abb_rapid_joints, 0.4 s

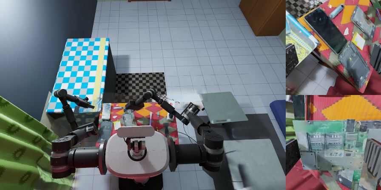R joints -46 90 38 -73 59 76 38, 453 85 102, -6 59 -81, 18 -79 -59, 71. L joints -117 -90 74 -105 -45 131 24, 484 401 166, 2 -65 -76, -66 -58 48, 80. Camera -159 -18 1426, 50 -2 -86, -4 -100 0
T_ROB_R: MoveAbsJ [-46.2,90.4,38.4,-72.8,59.4,76.0,38.2], vmax, fine, tool0;
T_ROB_R: g_MoveTo 70.5;
T_ROB_L: MoveAbsJ [-117.2,-90.1,74.0,-104.7,-44.8,131.0,24.4], vmax, fine, tool0;
T_ROB_L: g_MoveTo 79.9;

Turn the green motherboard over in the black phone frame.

T_ROB_R: MoveAbsJ [-51.1,86.4,42.9,-76.8,66.1,71.0,34.1], vmax, fine, tool0;
T_ROB_R: g_MoveTo 29.3;
T_ROB_L: MoveAbsJ [-117.6,-90.0,67.4,-100.7,-55.9,129.8,34.8], vmax, fine, tool0;
